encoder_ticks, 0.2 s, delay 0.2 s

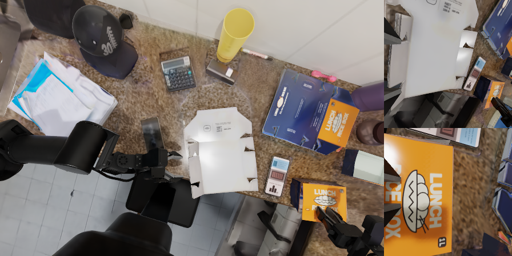R joints 70 -51 -59 -108 -33 48 44, 189 -626 88, 34 7 -94, 20 -98 0, 29. L joints -25 48 -58 -141 77 53 16, 201 -48 137, 5 -78 -63, -88 -33 34, 59. Camera 337 -51 724, 1 0 -100, 29 -96 0
2842,1468,1379,823,1673,2593,2544,29,1764,2594,1387,443,2921,2651,2232,59

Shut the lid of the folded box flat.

2830,1466,1406,841,1676,2572,2532,32,1764,2594,1387,443,2921,2651,2232,60
